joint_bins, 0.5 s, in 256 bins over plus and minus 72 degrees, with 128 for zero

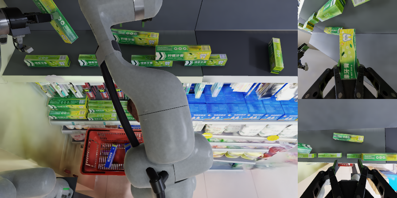R joints 9 -12 4 -75 -1 87 13, 499 -160 710, 40 7 -91, 3 -100 -6, 73. L joints 6 -26 -5 -114 -61 130 -134, 562 154 693, 67 -63 -39, 53 77 -35, 54. Camera -105 -222 1175, 51 0 -86, 0 -100 0

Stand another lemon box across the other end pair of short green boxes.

139 129 127 128 146 141 74 213 114 111 132 106 70 143 117 41
